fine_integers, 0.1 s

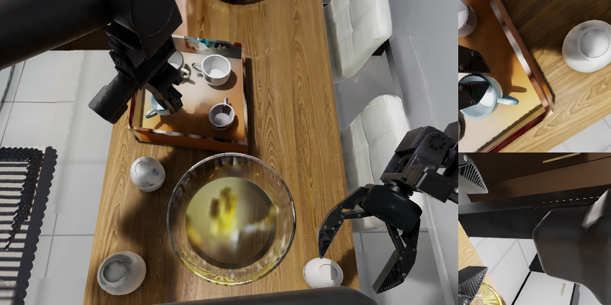R 151 -186 154, -78 50 -37, 54 84 0, 92. L 521 130 70, 9 -5 -99, 61 79 2, 10. Camera 146 8 714, 37 -1 -93, -1 -100 1
15060,-18575,15445,-5600,-18895,-3760,9225,52127,12985,7004,9873,28769,-216,1013

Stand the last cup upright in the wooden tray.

15060,-18584,15440,-5606,-18898,-3739,9290,52029,12880,5830,9904,28784,-197,0
